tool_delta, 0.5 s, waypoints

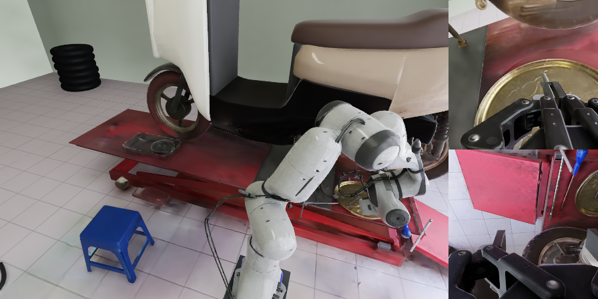R 918 503 576, 17 87 46, -93 -2 37, 89. L 683 780 869, 34 41 85, 83 29 -47, 8. Camera 900, 0 54 84, 100 0 0

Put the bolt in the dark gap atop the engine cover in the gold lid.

L460522553497494512492
